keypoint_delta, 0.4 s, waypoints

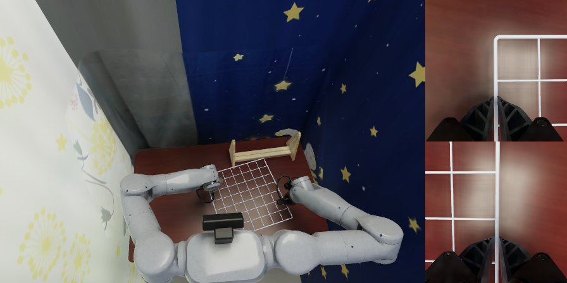R 357 1220 416, -3 99 12, 95 -1 30, 4. L -34 1222 496, -6 97 22, 95 -1 30, 4. Camera 1286, -1 84 54, 100 1 0

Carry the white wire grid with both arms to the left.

R347497431508500504500500496 L364498493505500497512500506
